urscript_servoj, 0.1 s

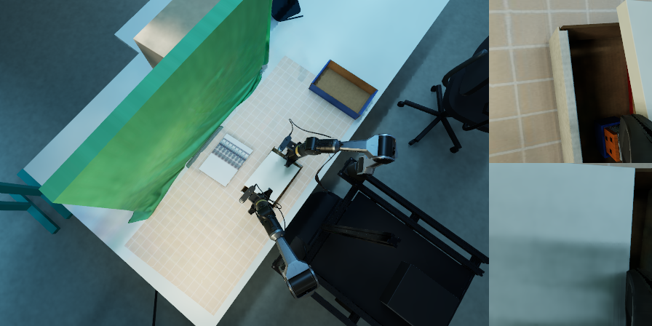R joints 29 97 -63 6 42 21, 322 -102 94, 25 22 -94, 11 -98 -19, 0. L joints -27 87 -57 -8 41 -17, 312 139 114, 29 -23 -93, -7 -97 22, 0. Camera 319 238 1218, 13 -16 -98, -78 -63 0
servoj([0.5143, 1.6959, -1.0988, 0.0979, 0.7255, 0.3585]) # right
rq_move(255) # right
servoj([-0.4780, 1.5233, -0.9973, -0.1349, 0.7237, -0.2902]) # left
rq_move(255) # left

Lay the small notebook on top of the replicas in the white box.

servoj([0.5195, 1.6393, -1.0819, 0.1114, 0.6938, 0.3637]) # right
servoj([-0.4767, 1.5085, -0.9657, -0.1290, 0.6844, -0.3053]) # left
